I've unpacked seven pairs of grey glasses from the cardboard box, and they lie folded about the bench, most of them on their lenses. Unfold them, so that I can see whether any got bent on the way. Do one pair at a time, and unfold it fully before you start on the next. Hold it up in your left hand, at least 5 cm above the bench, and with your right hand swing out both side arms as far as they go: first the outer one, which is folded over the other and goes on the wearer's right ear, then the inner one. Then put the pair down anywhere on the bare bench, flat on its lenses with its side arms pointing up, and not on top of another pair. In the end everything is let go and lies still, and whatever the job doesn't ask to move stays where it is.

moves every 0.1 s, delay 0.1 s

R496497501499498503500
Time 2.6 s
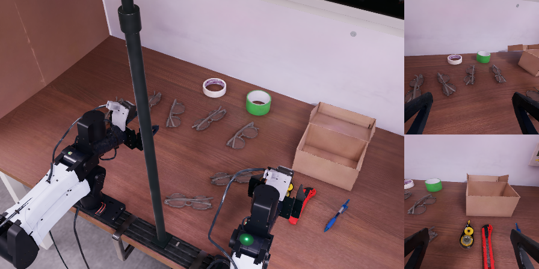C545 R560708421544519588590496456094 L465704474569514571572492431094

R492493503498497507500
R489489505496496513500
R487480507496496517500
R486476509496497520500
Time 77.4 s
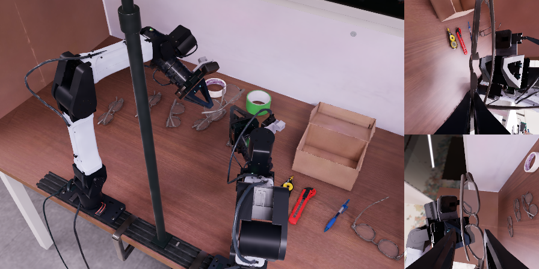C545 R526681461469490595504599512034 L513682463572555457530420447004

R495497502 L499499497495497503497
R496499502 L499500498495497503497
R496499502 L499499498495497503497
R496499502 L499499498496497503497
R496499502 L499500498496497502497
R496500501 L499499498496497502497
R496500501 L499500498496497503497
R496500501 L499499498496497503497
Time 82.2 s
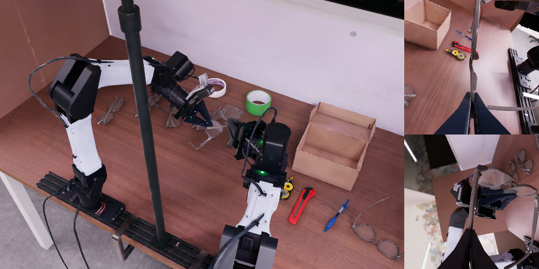C545 R522678445449504586482597484003 L513701462576546454466468412004

R495501489496494505498 L498512502509505495497
R495503491495494505498 L498512501508505496497
R495503495497496504498 L498509502506503498497
R495502498499497503498 L498507503504501499497
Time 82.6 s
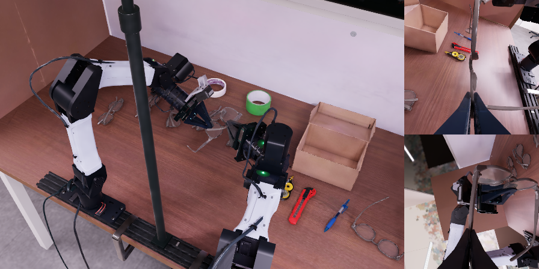C545 R522678444448505585481597482003 L513701461576545453463472412004

R496503500499498502498 L497506503504500500497
R497503500499498503498 L497506503504500500497
R497503499499498502498 L498506502504501500497
R497502498 L498506502504501500497
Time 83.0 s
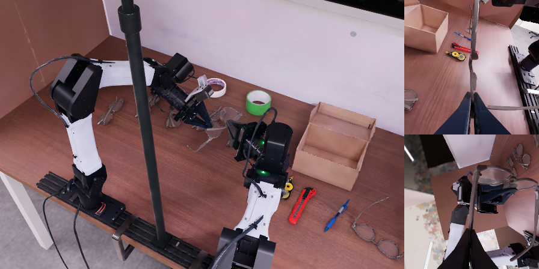C545 R522678445447505585481597482003 L513701462576545454463472411004

R497503498 L498506502504501499497
R497503498 L498506502504501499497
R497503498 L498506502504501500497
R497503498 L498506502504501500497
R497502498 L498506502504501499497
R497503498 L498506502504501499497
R498503498 L498506502504501500497
R497503498 L498506502504501500497
R497503498 L498506502504501499497
R498503498 L498506502504501499497
R498503498 L498506502504501500497
R498503498 L498506502504501500497
R498503498 L499503501503500500537
R500503498499500501498 L500500501502500499537
R500503499 L500500501501500500523
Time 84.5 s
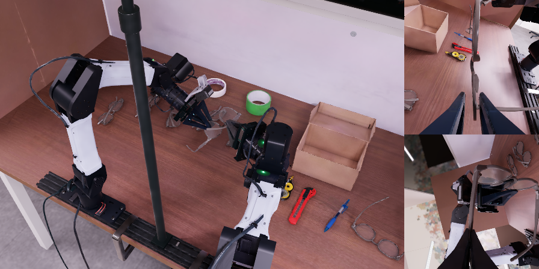C545 R521678444445505584479596481003 L513701462576545454463472411039

R502503500
R502503500 L498497505502500499500
R501503500501501498498 L496493509503500498500
R504503501500502498498 L489489513504501498500
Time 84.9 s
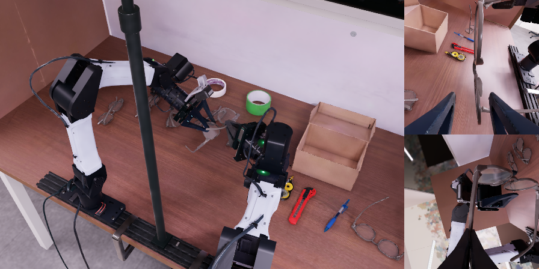C545 R521678444445505583478596480003 L513701461576545453462471412040

R506504502500503498498 L483487519504500498500
R512505503498504498498 L479487522505500497500
R518506503497506498498 L479487522506500497500
R529509504493509498498 L483490519506501496500
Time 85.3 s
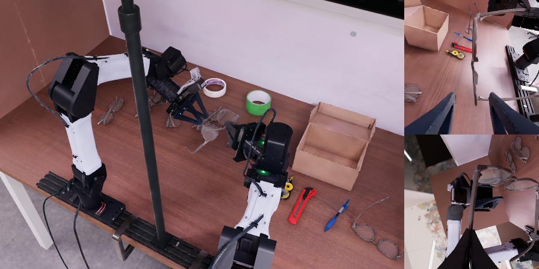C545 R522680444445508583477594476003 L506695465576545453464470412040

R538509504492512498498 L487492516506501496500
R545508503491514498498 L491496512505501497500
R547507501491514498498 L493497511504501498500
R536503501495511497498 L495499509503501499500
